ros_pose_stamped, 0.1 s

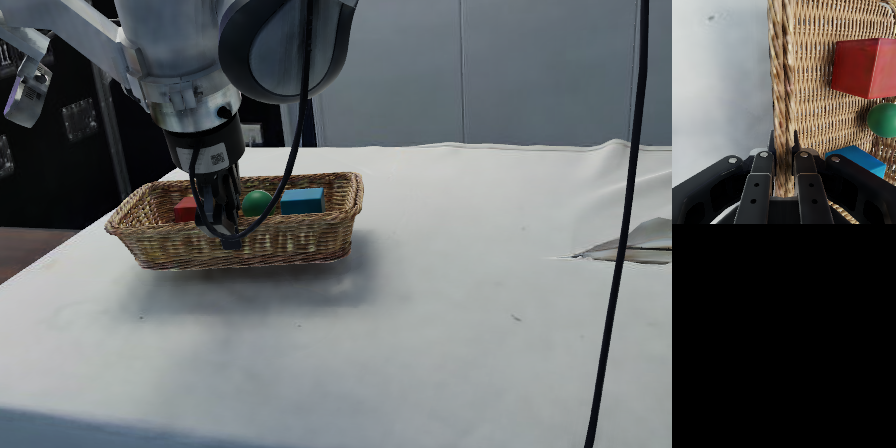R 606 90 74, 8 -33 -94, 23 -91 34, 13. Camera 244 770 388, 31 -87 -38, -95 -29 -9
pose: {position: {x: 0.6061, y: 0.0905, z: 0.0736}, orientation: {x: 0.978, y: 0.119, z: 0.022, w: 0.170}}
gripper: {position: 0.0133}

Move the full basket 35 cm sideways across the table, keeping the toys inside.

pose: {position: {x: 0.6067, y: 0.1260, z: 0.0734}, orientation: {x: 0.978, y: 0.118, z: 0.018, w: 0.169}}
gripper: {position: 0.0001}
